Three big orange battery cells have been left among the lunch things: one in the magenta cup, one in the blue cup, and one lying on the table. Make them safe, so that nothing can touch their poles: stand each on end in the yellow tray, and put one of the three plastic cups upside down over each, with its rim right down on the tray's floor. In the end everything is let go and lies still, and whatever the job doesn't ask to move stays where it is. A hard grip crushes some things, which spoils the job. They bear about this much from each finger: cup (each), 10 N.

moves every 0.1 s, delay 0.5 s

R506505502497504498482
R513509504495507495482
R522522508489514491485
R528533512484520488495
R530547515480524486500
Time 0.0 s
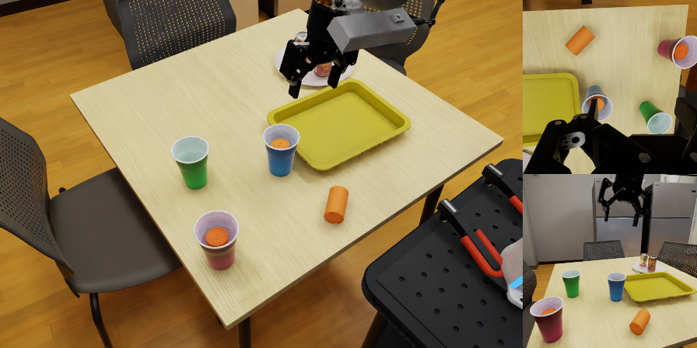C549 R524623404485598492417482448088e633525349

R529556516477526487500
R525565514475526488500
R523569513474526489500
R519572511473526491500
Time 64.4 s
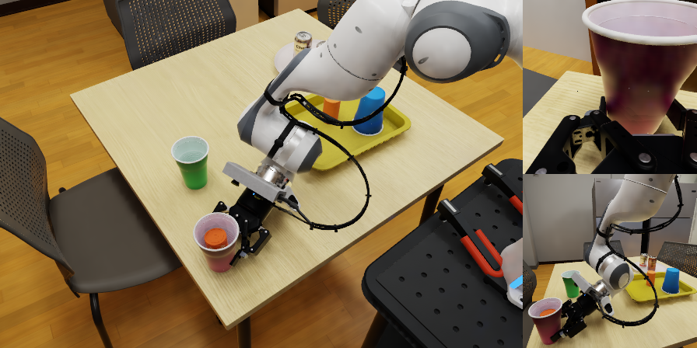C549 R476702366443536426421501561069e569576387

R514463513502500498500
R534466532505500494500
R552471549508500491500
R565478561510499488500
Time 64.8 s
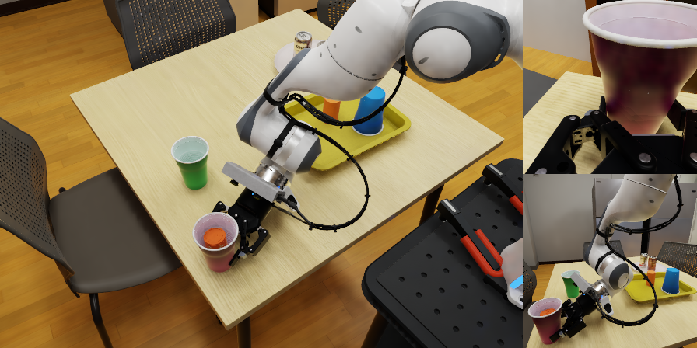C549 R476701366443536426421500561069e569575387

R571482565511500487500
R571485563513500485500
R570488560515500484500
R565495552519499480500
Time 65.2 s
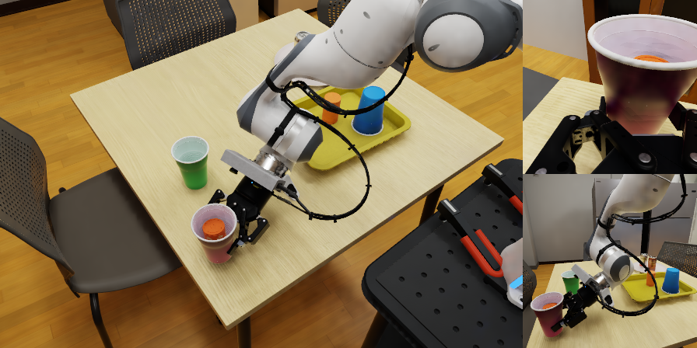C549 R477695372443539428421497561069e572570386

R560500547523499478500
R540511523523500477500
R522520500523500478500
R506522479515500484500
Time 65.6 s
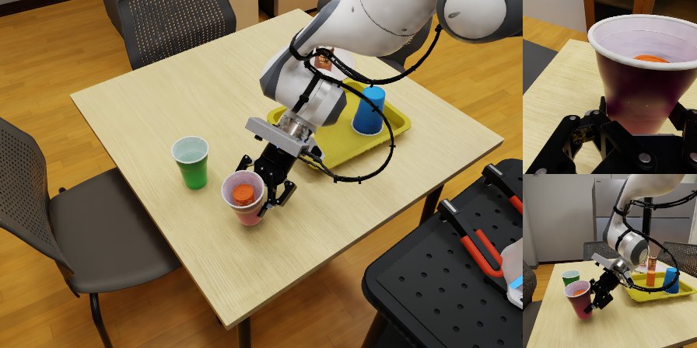C549 R494693394447554435421497561069e579561388

R498522470508499489500
R496518472503499493500
R496516478500500496500
R499510488499501497519
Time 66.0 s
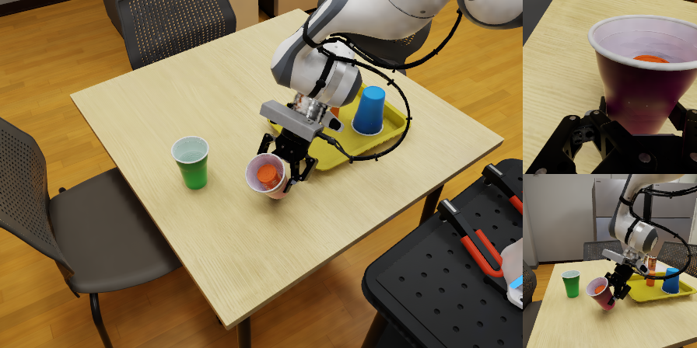C549 R507696411459577451421497561069e582555385

R500505495499502498519
R500502500499502498516
R500500501499502499507
hold
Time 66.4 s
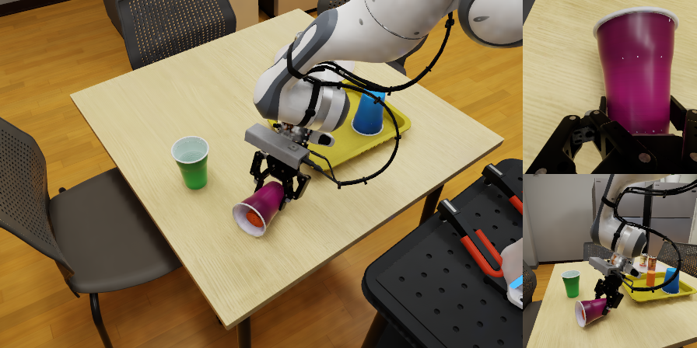C549 R504702402468585459420498560069e578555377

hold
hold
hold
hold
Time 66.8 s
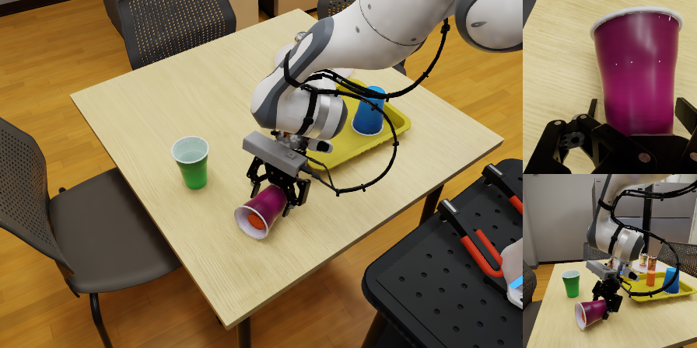C549 R504704399469586459420499559088e577556377

hold
hold
R500495499497500501500
R499489499495500503500
